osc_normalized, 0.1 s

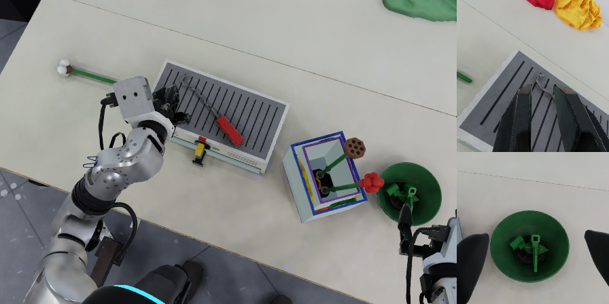R 361 -287 127, 86 28 -43, 31 -95 0, 81. L 358 195 140, 85 25 -47, 46 -79 41, 18. Camera 135 -28 827, 24 11 -96, 44 -90 0

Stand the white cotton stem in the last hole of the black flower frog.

[0.000, 0.000, 0.000, 0.000, 0.000, 0.000, -1.00, -0.004, 0.057, -0.015, -0.036, 0.010, 0.050, 0.57]
